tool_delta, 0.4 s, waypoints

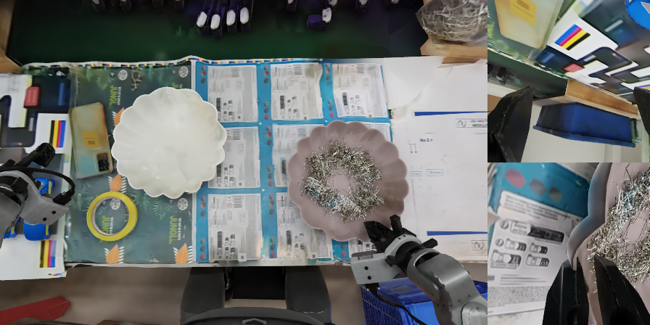R 220 654 8, -27 87 42, -36 -50 79, 11. L -402 582 126, -26 76 60, -81 17 -56, 79. Camera 697, -3 98 20, 100 3 0

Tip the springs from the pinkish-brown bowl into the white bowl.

R500504499498500500489 L500500500500500500501
